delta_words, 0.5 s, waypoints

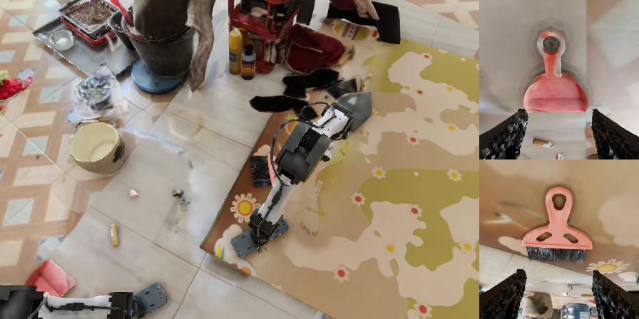R 205 928 514, -46 89 -2, 10 2 -100, 63. L -677 920 24, 12 97 19, -80 -2 60, 63. Camera 1027, 0 88 48, 100 0 0

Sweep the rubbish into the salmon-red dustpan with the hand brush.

R left 5 up 4 near 6 tipnear 1 cw 1 tipleft 2 close 1 L right 7 up 1 away 1 tipaway 1 ccw 1 tipright 3 close 1
